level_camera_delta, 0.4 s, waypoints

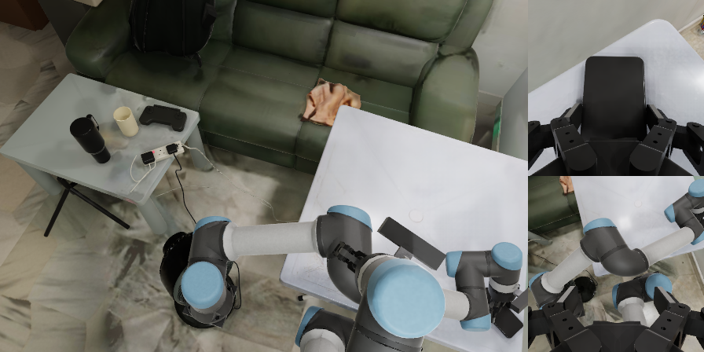R 186 700 189, 13 93 35, 81 11 -58, 85. L 752 1346 233, 27 88 -38, -82 0 -58, 71. Camera 1645, 0 88 47, 100 0 0

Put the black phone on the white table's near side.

R500500499499500500500 L500500501500500500514
